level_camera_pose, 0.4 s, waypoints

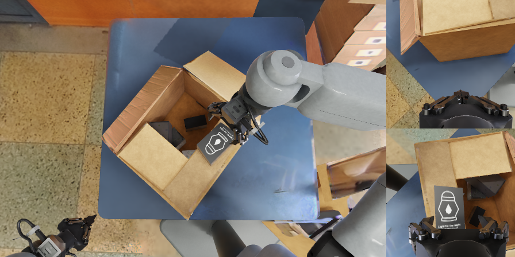R 79 717 125, -20 97 -16, -66 -2 75, 89. L -299 803 -123, 19 93 31, 69 10 -71, 0. Camera 1138, 0 98 18, 100 0 0
R520679281480597484434498575089 L425701219519593531569510429000

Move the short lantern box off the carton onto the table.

R521682279483598487432497573089 L424698220518596523564506423000
